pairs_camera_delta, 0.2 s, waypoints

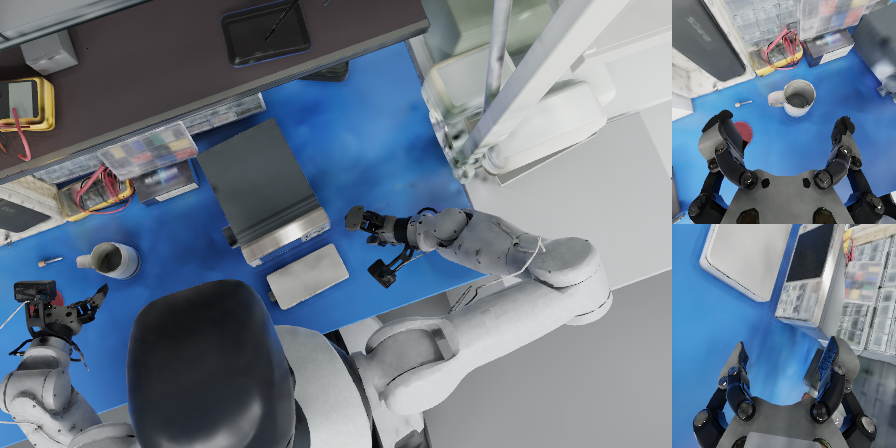R 48 12 1320, -82 -2 57, -50 -48 -72, 101. L -550 131 1203, -4 -70 71, 100 -4 1, 120. Camera 1394, -1 -16 -99

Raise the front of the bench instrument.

R: position x=-9 y=-15 z=+9 rotation rx=+4.4 ry=-8.8 rz=-5.4 grip=+1
